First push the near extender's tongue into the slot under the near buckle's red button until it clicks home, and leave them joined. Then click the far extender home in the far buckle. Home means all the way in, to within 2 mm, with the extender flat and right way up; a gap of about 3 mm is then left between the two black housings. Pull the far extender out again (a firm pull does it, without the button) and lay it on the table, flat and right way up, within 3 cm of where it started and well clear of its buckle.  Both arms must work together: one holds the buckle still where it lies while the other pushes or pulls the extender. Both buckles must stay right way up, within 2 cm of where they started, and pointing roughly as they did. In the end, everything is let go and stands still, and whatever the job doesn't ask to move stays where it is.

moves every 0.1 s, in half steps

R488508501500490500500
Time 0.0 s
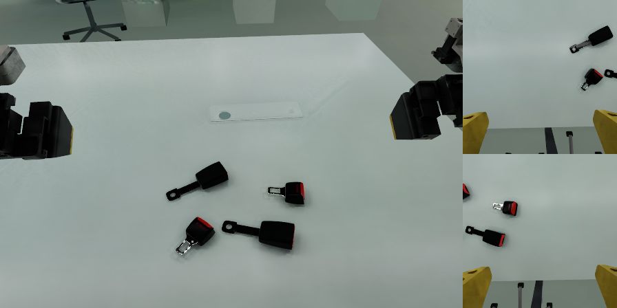C544 R571567330495589545600503506094 L434564318497588548600499508095

R476514502500482500500
R442536504502456500500
R412550504504432500500
R383562506508410503500
R371560510514398505500
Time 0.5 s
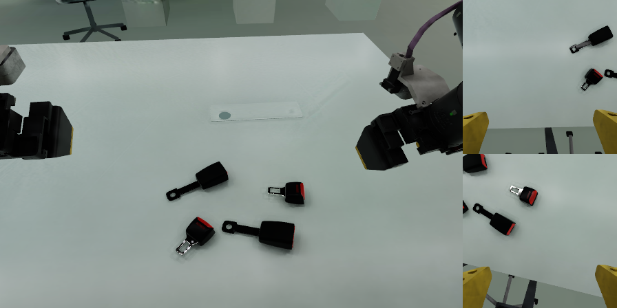C544 R559579330482591537593503538094 L434564318497588548600499508095

R363558513515392509500
R361558515515390511500
R359564517513388511500
R359572515511388511500
R359574511509386513480
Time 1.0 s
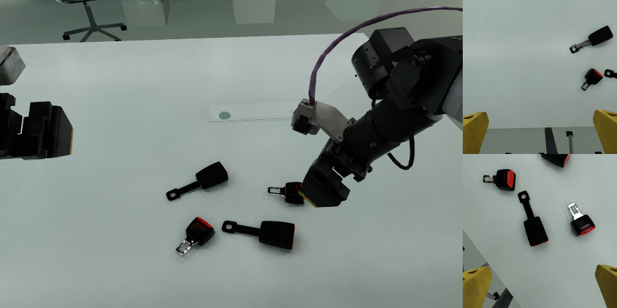C544 R532594332459589518547504588090 L434564318497588548600499508095

R361572507509386515480
R361570505507386516489
R361560505509386519500
R361552505507388520500
R364554499505388520500
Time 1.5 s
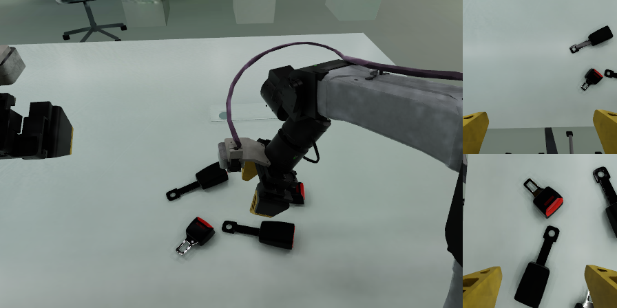C544 R505611336453587487479502598075 L434564318497588548600499508095

R372560492499390516500
R383566480493392514500
R414560472489410509500
R442552464486428505500
R481528459482454503500
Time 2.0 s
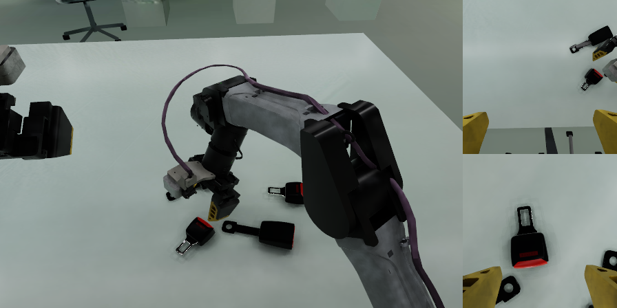C544 R482627339463586465428496569075 L434564318497588548600499508095

R501510462482474501500
R512498465482488499500
R512494471484494499500
R508494474484496499500
R508494474484498499500
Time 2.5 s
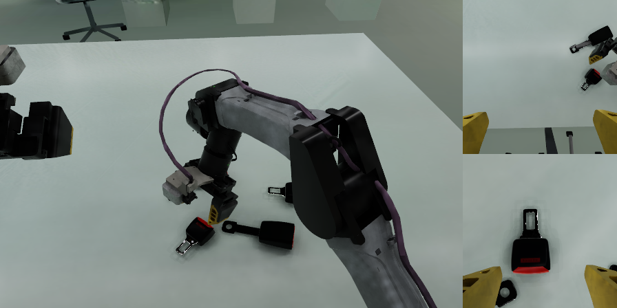C544 R482628337465586462422496563075 L434564318497588548600499508095

R508494476484500499500
R508496476484500499500
R508496476484500499500
R508496476484500499500
R508496476484500499500
R508496476484500499500
R507496478484500497500
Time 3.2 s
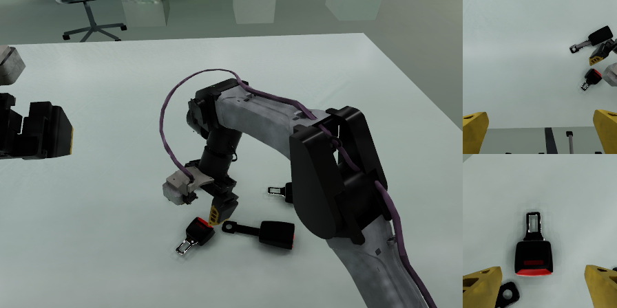C544 R482627336465585459422498562075 L434564318497588548600499508095

R505498484488500497500
R505500490492500497500
R502500494
R502500496
hold
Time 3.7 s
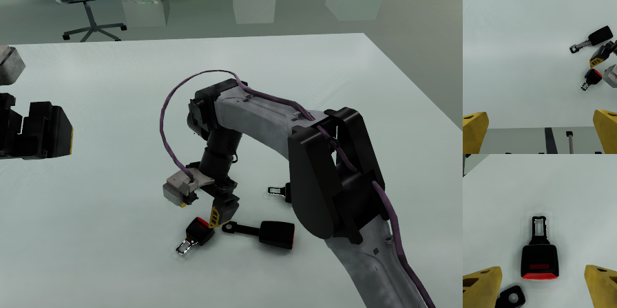C544 R482627334466583457422501562075 L434564318497588548600499508095

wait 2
R500516496
R500530494
R501550492
R500568494
R496566500
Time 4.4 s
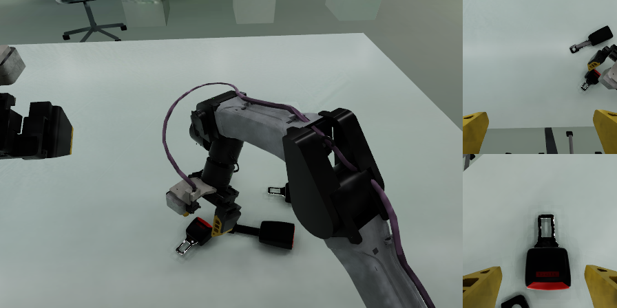C544 R484633332468583454422504562075 L434564318497588548600499508095

R492564505506502504500
R492554505506502504500
R494548506
R491534507
R494528506
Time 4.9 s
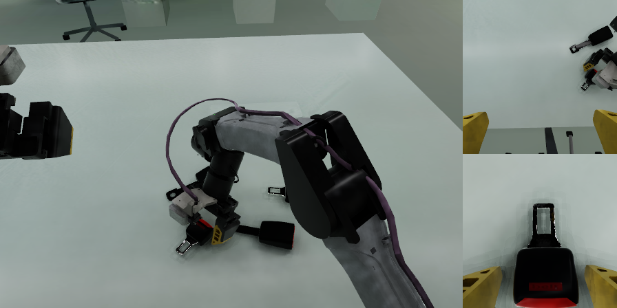C544 R483641333466583456422501562075 L434564318497588548600499508095

R496522502
R498518498
R498514498498502500460
R500514496498502498460
R500512496498502498460
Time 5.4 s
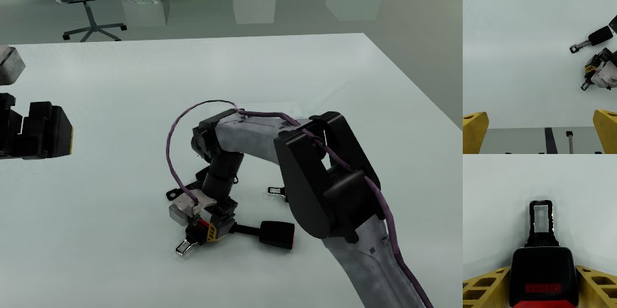C544 R483642333465583456422500562051 L434564318497588548600499508095

R500512498498502498460
R500512498498502498460
R500512498498502498460
R500512498
R500512498
R500496498
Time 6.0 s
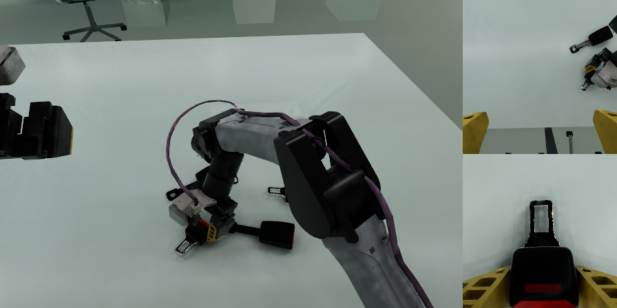C544 R483642333465583456422500562052 L434564318497588548600499508095

R500482498
R502460498
R502438498
R524422496502510498490 L512510503496494500500
R545412493502520500490 L526520506492490499500
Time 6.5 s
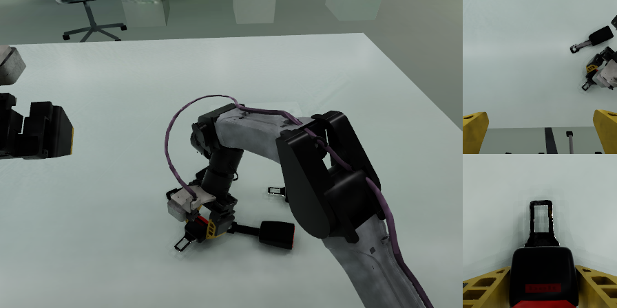C544 R484639332466582455423504564052 L435565318497588548600499508095

R589420488502540500490 L559548512482474497500
R614422498510558505490 L583572516474458494500
R632436505514570507490 L603594519466440492500
R629450513518576507490 L605604523462424492500
R625462518520576507490 L605608523463416490500
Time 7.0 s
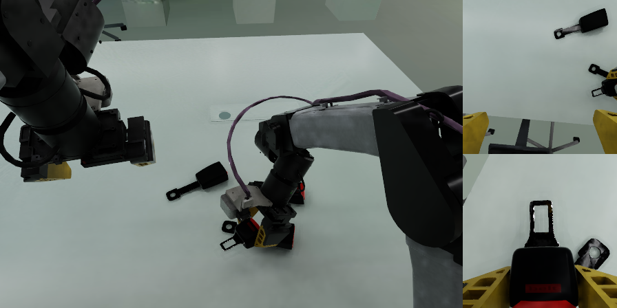C544 R512632326455583467454510588052 L458579323495595529597497525095

R623470516520576507490 L607610517461412487500
R627472514520576507490 L609606513463412486500
R631472515520576505490 L615602512465414484500
R625482514520570505490 L623594516469416478480
R619492512518566503490 L631592519472416472480
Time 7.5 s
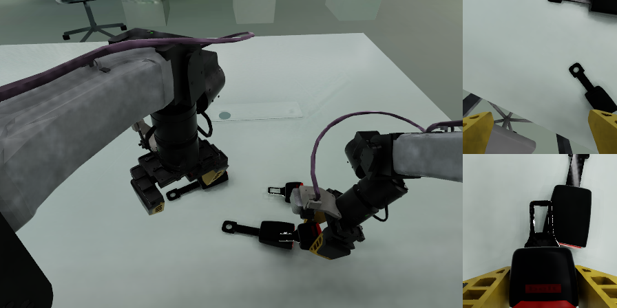C544 R541632324446584496505508600052 L482602328497600504576500565080

R587510512516548501490 L635594517472418466489
R559522512516534501490 L641596517472420464500
R527528518516516501490 L643598517474424462500
R511532519516506501490 L645598522479426460500
R505524522516502501490 L621586518482438465500
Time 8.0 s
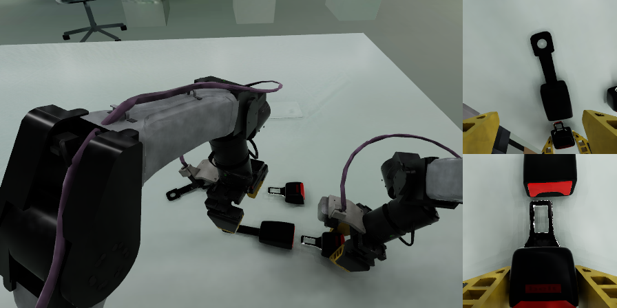C544 R551639323446584507523507597052 L508622333518598494542498591075

R503518518514502501490 L595578512484448471500
R501504518514502501490 L556558502485464483500
R501496518514502501490 L530540496489476491500
R501492514512502501490 L513524491488486497500
R499492510508502501490 L503518484488492499500
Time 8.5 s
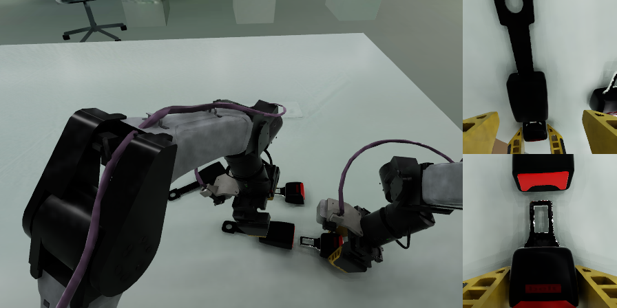C544 R551641325446584509523504597052 L518629337530595497525495597075

R499490508508500501490 L499518480488496501500
R499490508508500501490 L497518478488498503500
R499490508508500501490 L495518478486498503500
R499490508508500501490 L494518476486498505500
R499490508508500501490 L494518476486498505500
R499490508508500501490 L494520476486498505500
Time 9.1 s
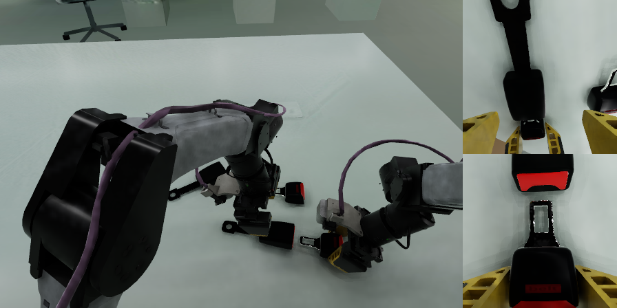C544 R551641325446584510523504597052 L519629337531595498525494597075

R499492508508500501490 L494520476486498505500
R500492506506500500490 L494520476486498505500
R500490504506500500490 L494518476486498505500
R500490504 L494518476486498505500
R500490506 L493518478488498505500
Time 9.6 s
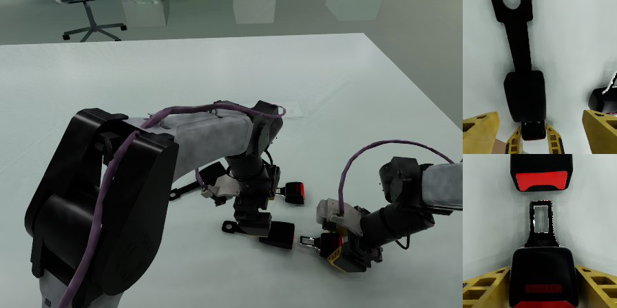C544 R551642325447584510523503597052 L519629337531595497524495597075

R500490506 L493514478488498503500
R500490506 L493514478490498503500
R500490504 L493514478490500503500
R500490504 L493512480490500503500
R500490504 L497508484492500503500
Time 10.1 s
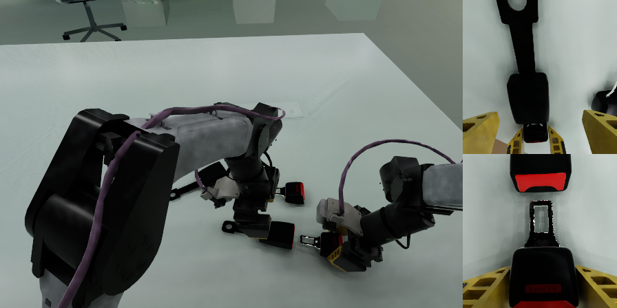C544 R551641325447584511523502597052 L518630336531595496524496597075

R500492504 L497508484492500503500
R500494504 L495508484492500503500
R500494504 L497508484492500503500
R500492504 L495508484492500503500
R500494502 L495508484492500503500
R500494502 L495508484492500503500
R500494502 L497508484492500503500
R500492502 L500520476492500503500
R500492504 L504530468492502503500
R500494502 L504546468492502503500
R500496502 L504550476494500502500
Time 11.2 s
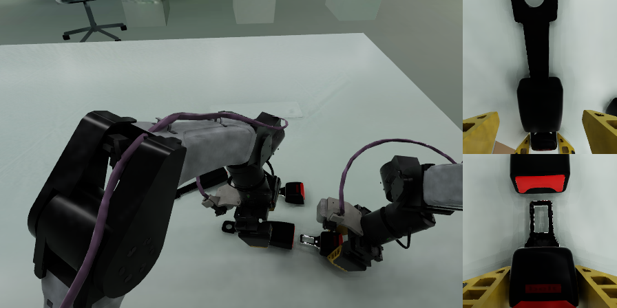C544 R551641325446584512523502597052 L519634333529595493525499597075

R500496502 L503540488
R500496502 L500540494
R500496502 L502534496
R500496502 L502532496
R500496502 L500532494
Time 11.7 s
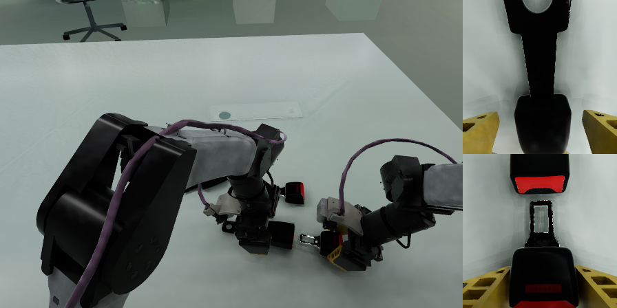C544 R551641326446584512523501597052 L519640332530595494525499597075

L500530494
L499526492
L499522492
L499520490
L499516490
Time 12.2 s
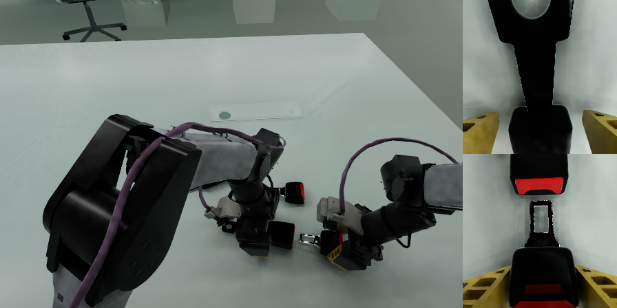C544 R551640326446583512523501597052 L519642333530595494525498597075

L497516490
L497514490
L497514488
L497514488
L497514488
L497514490494500502460
L497514490494500502460
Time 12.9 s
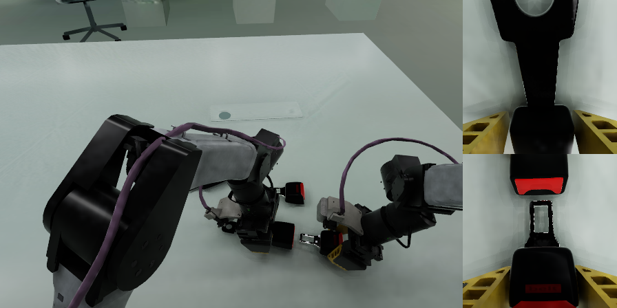C544 R551640326446583512523501597052 L520643333531595494525498597052

L497514492496500502460
L495514492496500504460
L495514492496500504460
L495514492496500504460
L495514492
L495514492
L495508492
L495504492
L495504492
L495504492
L495504492
L495504492
L495504492
L495504492
L495504492
L495504492
R496506500 L495504492
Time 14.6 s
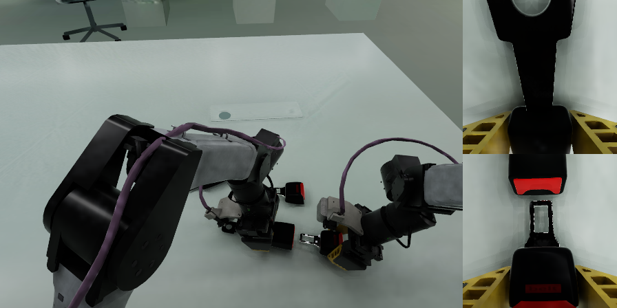C544 R551640326446583512523501597052 L520643333531595494525498597047

R490514497 L495504492
R484514499 L495504492
R480514501 L495504492
R478508507 L495504492
R478508507 L495504492
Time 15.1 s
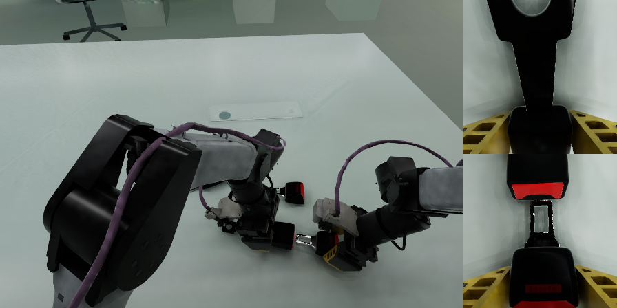C544 R549641326446583514524500597052 L520643333531595494525498597047

R476508504 L495504492
R476508504 L495504492
R476508504 L495504492
R476508504 L495504492
R472508506 L495504492
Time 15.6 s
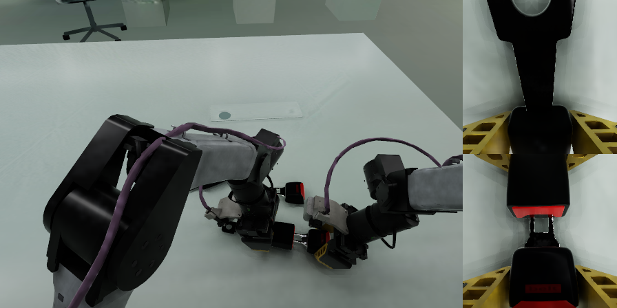C544 R544641327446583513524500597052 L520643333531595494525498597047

R467508508 L495504492
R465504510498500502490 L499504490496500502490
R463500510500498506490 L501502488
R463494510501496512490 L513498483494504496490
R457488509503492516490 L524494478493506491490
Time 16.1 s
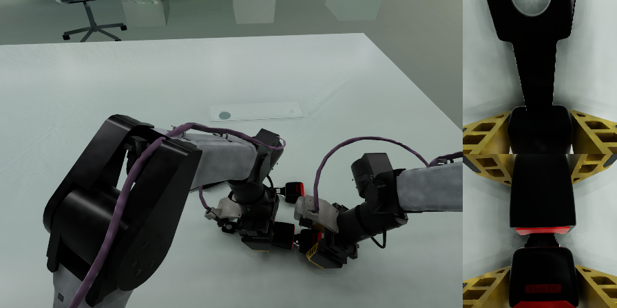C544 R541642327447584512525502597052 L520643333531595494525498597047

R457486509505492518490 L526494478493506491490
R453480509505490520490 L532492474491508487490
R453478509505490522490 L536488474491508485490
R449476509506488524490 L542486471491508483490
R445472510506486526490 L546484469489510481490
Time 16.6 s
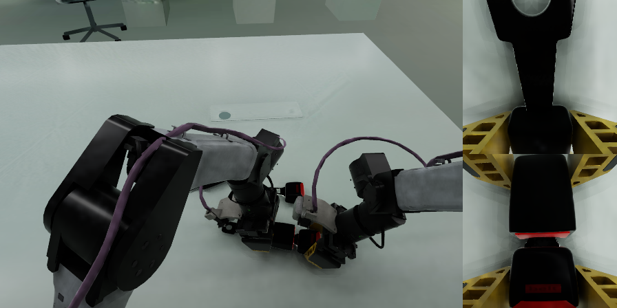C544 R540642327446583512525502597052 L520643332531595493525499597047

R441470510506486528490 L550484465489510479490
R439468510508486531490 L555480464489512477490
R439466510508486531490 L559480464489512477490
R443466514510486531490 L554480470491510479490
R443466514510486531490 L554480470491510477490
R443466514510486531490 L556480472491510477490
R443466514510486531490 L554480472491510477490
R443466514510486531490 L554480472491510477490
R443466514510486531490 L556480472491510477490
R443466514510486531490 L556480472491510477490
R443466514510486531490 L554480472491510477490
R457474511507490522490 L541486479493508484490
R471482508505494514490 L527490486497506490490
R486492505503496508490 L514496493498502494490
R498500500500500500490 L500500498500500500490
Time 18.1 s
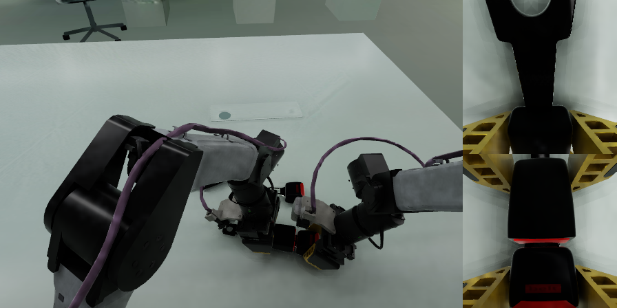C544 R539642326446583511524503597052 L520643331531595492525500597047

R498500500500500500524 L502500498500500500528
R496498500500498500524 L502500498500500500528
R496498502502498500521 L502500498500500500525
R496500502
hold
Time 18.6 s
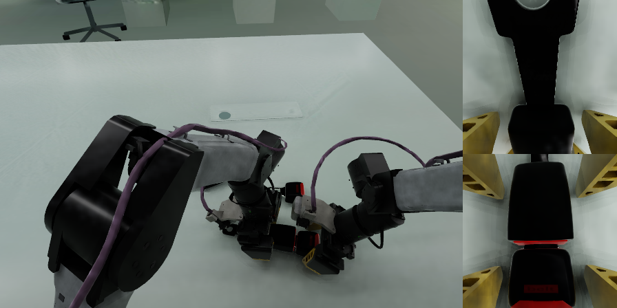C544 R539641327445583512524503597074 L521643331532594491526501597074

R496502502
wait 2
R498490500 L500488500
R498478500 L500478500
R498456500 L500456500
R498438500 L500434500
R498426506498504498500 L498414504502506502500
R500422504494508498500 L495398512506510502500
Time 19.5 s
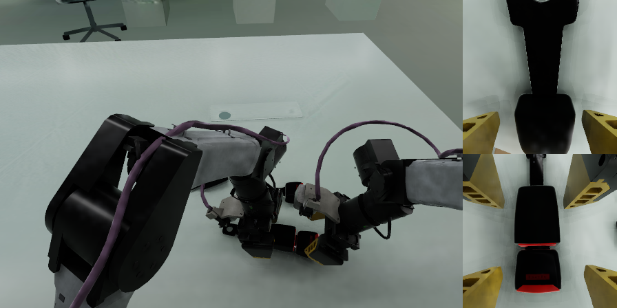C544 R539631328445582515525499597074 L521639330530595489526503597074

R500438506488530493500 L479402521511530513500
R501454510483548489500 L460412523515550523500
R505478518477572482500 L440436532522574536500
R510492533473592478500 L420468533525590546500
R515500545471604478500 L406492530529598552500
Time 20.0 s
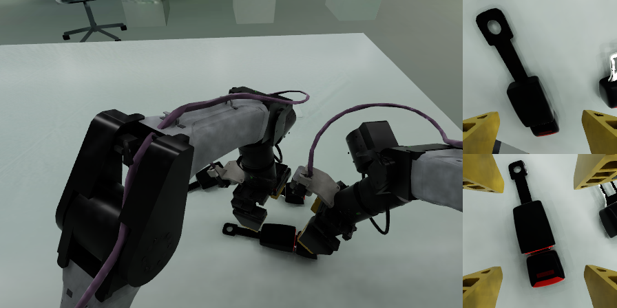C544 R537624328455587520554509584074 L516628337514599495556496583074

R519498553473612478500 L403494536535604552500
R522496564477616480500 L408486550545606545500
R522500562475616482500 L412478558554608538500
R524508556471616486500 L419460573565610524500
R525508550471616490500 L430440596573610513500
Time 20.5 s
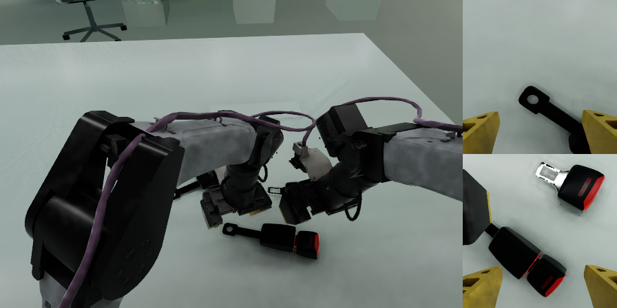C544 R537623337476594525593515533074 L499634339492599512595503532074

R523508546470614494500 L439434610580608503474
R519506541472614496500 L446436615584610498474
R517508539472612500500 L452440613585610490486
R516508537474610502500 L463434612585612482500
R516508535476610506500 L473426612586614472500
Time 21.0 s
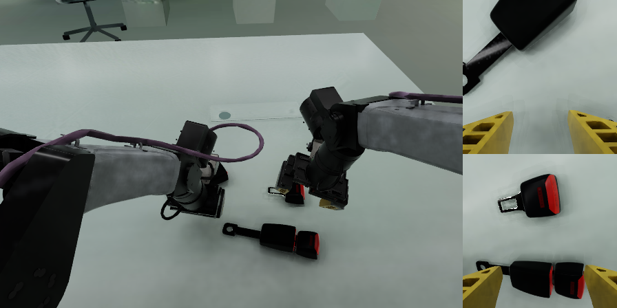C544 R537623344486597519592520467074 L483636349514590541597496475049

R514508535477608509500 L479418609587618464500
R514508537479608511500 L485420599583618457500
R513508539483608515500 L488434587579616453500
R513510541487608517500 L498460562565602458500
R511510541489608519500 L505466546559586464500
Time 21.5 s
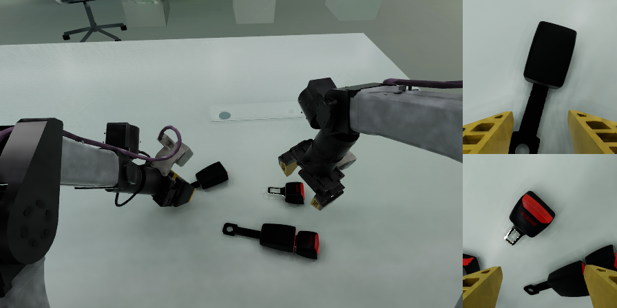C544 R537623349486598517552522417074 L473637363560566544567489426049

R509516545495604520500 L516458529548562473500
R507520549499602520500 L519456517539542481500
R507532549503586516500 L515454511529526488500
R509550541503572512500 L509456513525516492500
R512556527500548504500 L503460516520512493500
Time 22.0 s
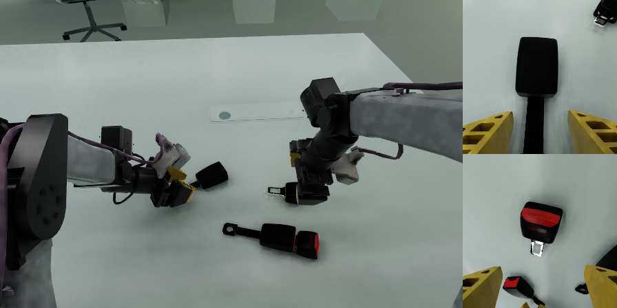C544 R536625355482595524501524403074 L475637364573556539551493414049

R513552519498530498500 L501460518518508493500
R513534519500518496500 L501462518518508495500
R513526515502510494500 L499462518516506495500
R515524511501508492500 L499462518516506495500
R516524507499506490500 L499462518516506495500
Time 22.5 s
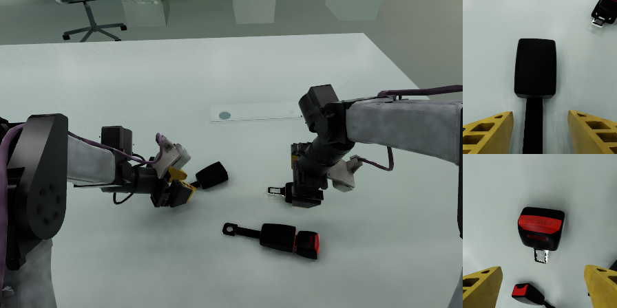C544 R536628356481595525491524403074 L475636364574556538550493414049

R516522507499504490500 L499462518516506495500
R516522507499504490500 L499462518516506495500
R516522507499504490500 L499462518516506495500
R516522507499504490500 L499462518516506495500
R516522507499504490500 L497466518514504495500
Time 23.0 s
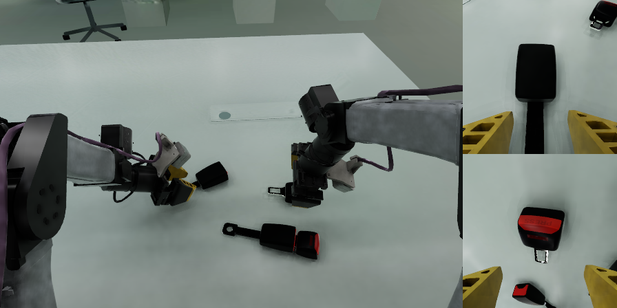C544 R536628356481595525491524403074 L476635365575554538548495413049

R516524507499504490500 L495472514512502497500
R516520507499502490500 L495480510508502499500
R516518505499502490500 L497486508506502500500
R516516505499502490500 L498486506506500500500
R516516505501504490500 L498490504
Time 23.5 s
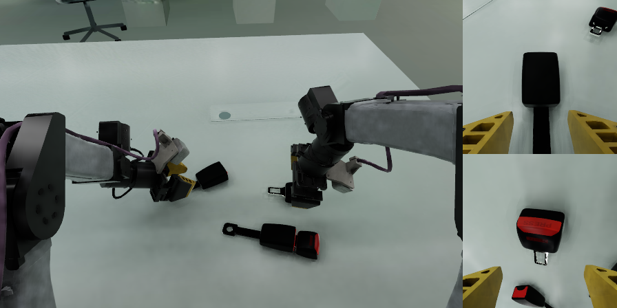C544 R536629356481595525491524403074 L476633366576552539547497412049

R516516505501504490500 L498492502
R516516505499502490500 L498492502
R516516505499502490500 L498492502
R516516505499502490500 L498492502
R516516505499502490500 L498492502
R516514505499502490500 L498492502
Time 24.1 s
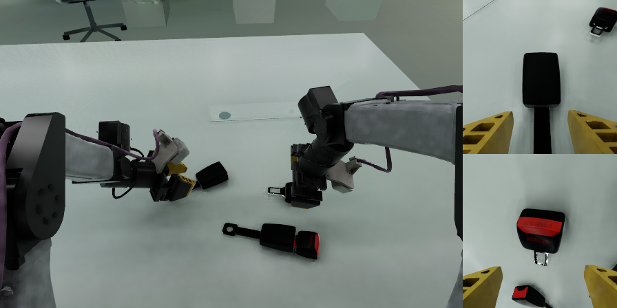C544 R536629356481595525491524403074 L476633366576552540547498412049

R516514505499502490500 L498492500
R516514505499502490500 L498494500
R516514505499502490500 L498494500
R516514505499502490500 L498494500
R514512505501502492500 L498494498
